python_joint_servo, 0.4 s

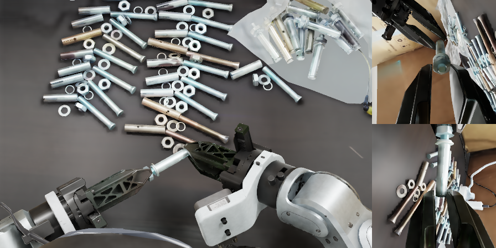R joints -24 -30 17 -7 -40 -29 43, 267 -12 91, 37 79 -48, 49 28 83, 10. L joints -4 53 -27 -19 79 -14 16, 234 48 97, 60 -79 -14, 20 32 -92, 15. Camera 85 -19 759, 31 3 -95, 9 -100 0
right.servo_j([-0.421, -0.518, 0.301, -0.120, -0.699, -0.514, 0.745])
right.gripper.move(0.010)
left.servo_j([-0.062, 0.921, -0.469, -0.329, 1.375, -0.252, 0.272])
left.gripper.move(0.015)

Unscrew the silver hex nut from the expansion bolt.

right.servo_j([-0.421, -0.518, 0.298, -0.119, -0.700, -0.509, 0.743])
right.gripper.move(0.000)
left.servo_j([-0.053, 0.888, -0.471, -0.229, 0.371, -0.452, -0.037])
left.gripper.move(0.000)
